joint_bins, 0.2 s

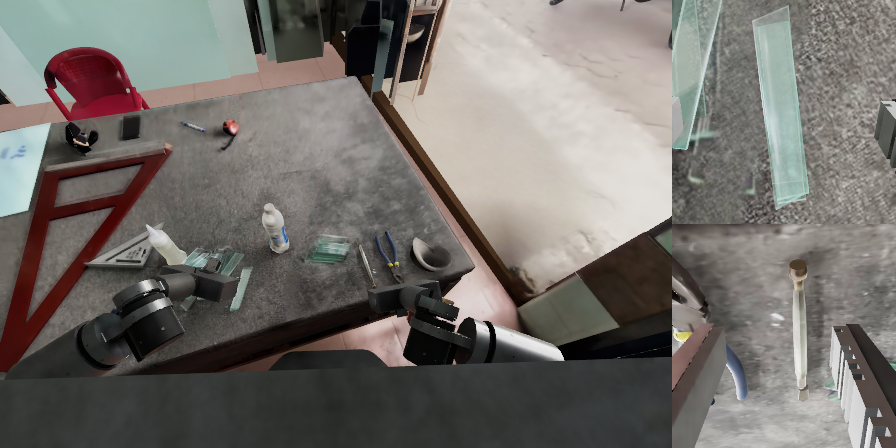R joints 108 -95 21 84 -7 -81 60, 358 -165 115, 44 8 -90, -16 99 0, 30. L joints -85 -79 148 -112 18 79 -42, 398 264 136, 47 -15 -87, -29 -96 0, 59. Torso joints 17. Base. Camera 84 -4 849, 55 -3 -83, -3 -100 2

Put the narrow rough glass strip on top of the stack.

done
